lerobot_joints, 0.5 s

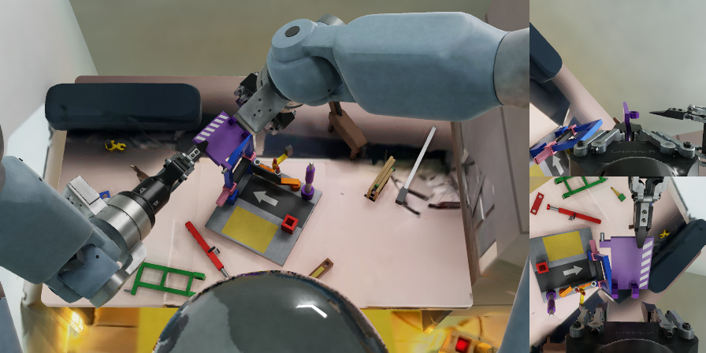R joints 58 67 -104 94 30 -13 -33, 564 -34 275, 33 21 -92, 68 62 39, 45. L joints -56 -78 143 -115 148 -29 57, 525 48 264, 73 -56 -38, 4 -52 85, 7. Camera 5 8 1215, 43 -5 -90, -11 -99 0
{"right_j1.pos": 58.4, "right_j2.pos": 67.4, "right_j3.pos": -104.4, "right_j4.pos": 94.0, "right_j5.pos": 29.6, "right_j6.pos": -12.8, "right_j7.pos": -33.3, "right_grip.pos": 43, "left_j1.pos": -56.2, "left_j2.pos": -78.3, "left_j3.pos": 143.3, "left_j4.pos": -115.2, "left_j5.pos": 147.9, "left_j6.pos": -28.6, "left_j7.pos": 57.3, "left_grip.pos": 7}

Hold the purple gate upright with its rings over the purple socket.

{"right_j1.pos": 63.6, "right_j2.pos": 71.1, "right_j3.pos": -109.0, "right_j4.pos": 113.4, "right_j5.pos": 49.9, "right_j6.pos": -42.1, "right_j7.pos": -9.1, "right_grip.pos": 21, "left_j1.pos": -50.8, "left_j2.pos": -75.1, "left_j3.pos": 139.2, "left_j4.pos": -112.2, "left_j5.pos": 147.7, "left_j6.pos": -17.4, "left_j7.pos": 58.3, "left_grip.pos": 0}
